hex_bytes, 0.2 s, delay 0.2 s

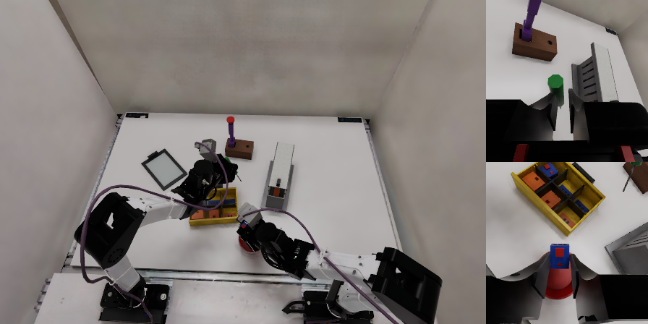R 2 869 328, -61 45 65, 67 -14 72, 26. L -48 822 537, 40 27 88, 84 -50 -22, 16. Camera 968, -1 83 56, 100 1 0

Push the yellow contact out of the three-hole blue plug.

7F67F88038127F7806FFD74F7C06207FB734662FFF
